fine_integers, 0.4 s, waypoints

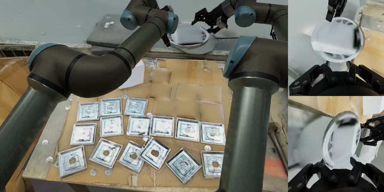R 957 -247 53, 29 59 -75, 2 78 62, 88. L 884 -81 28, 11 -41 -90, -97 -26 1, 65. Camera -6 0 663, 64 3 -77, 2 -100 -2
95722,-24662,5285,1698,27090,9373,8760,88364,-8083,2825,22464,-17164,4984,6542

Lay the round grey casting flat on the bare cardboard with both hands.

95720,-24288,6208,1638,27004,9463,8760,88422,-8419,3868,22411,-17196,5224,6566
